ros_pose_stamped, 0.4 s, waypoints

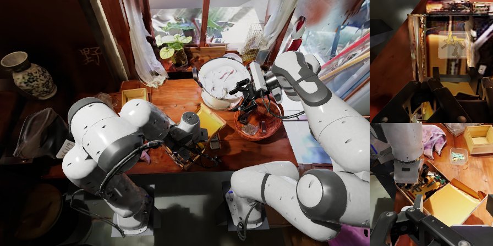R 341 -204 372, 0 75 -66, 100 0 0, 88. L 245 -14 64, 0 0 -100, 75 66 0, 46. Camera -181 28 1105, 50 -2 -87, -5 -100 0
right_pose: {position: {x: 0.3415, y: -0.2040, z: 0.3719}, orientation: {x: -0.645, y: -0.642, z: -0.292, w: 0.293}}
right_gripper: {position: 0.0883}
left_pose: {position: {x: 0.2448, y: -0.0141, z: 0.0645}, orientation: {x: -0.412, y: -0.911, z: -0.001, w: 0.002}}
left_gripper: {position: 0.0460}

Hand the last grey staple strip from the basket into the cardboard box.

right_pose: {position: {x: 0.3412, y: -0.2039, z: 0.3719}, orientation: {x: -0.645, y: -0.642, z: -0.292, w: 0.293}}
right_gripper: {position: 0.0888}
left_pose: {position: {x: 0.2501, y: -0.0183, z: 0.0589}, orientation: {x: -0.409, y: -0.913, z: 0.002, w: -0.003}}
left_gripper: {position: 0.0058}
